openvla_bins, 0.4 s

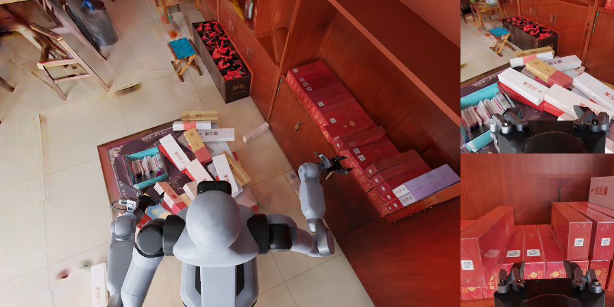R 669 53 1386, 92 -13 38, 31 83 -46, 64. L -385 188 1290, 21 -40 89, 97 23 -12, 90. Camera 1360, 2 -48 -88

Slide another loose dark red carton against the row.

79 76 155 128 128 129 203 128 128 128 128 128 128 255
